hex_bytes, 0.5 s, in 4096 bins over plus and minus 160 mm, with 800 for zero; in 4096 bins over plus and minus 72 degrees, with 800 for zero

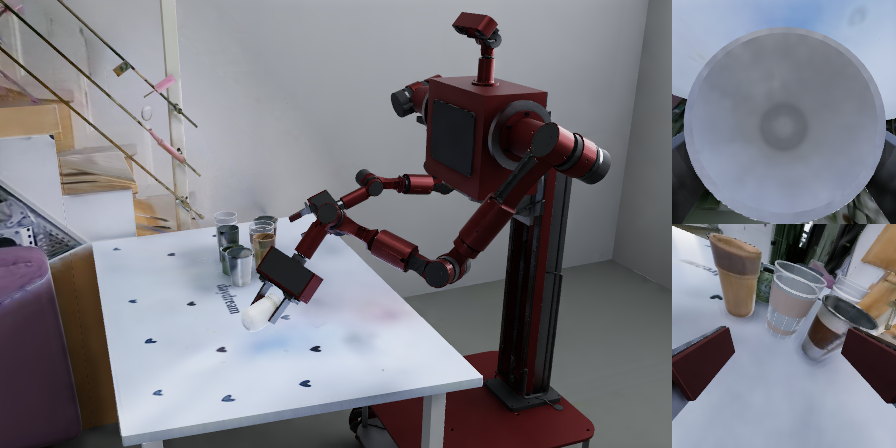R -121 811 2197, -87 37 -32, -44 -29 85, 92. L -175 806 1583, -55 75 -36, 71 19 -68, 63. Camera 908, 0 34 94, 100 0 0

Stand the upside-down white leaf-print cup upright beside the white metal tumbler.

80080080080080080000EBFC35B4FE78EA6D394C37
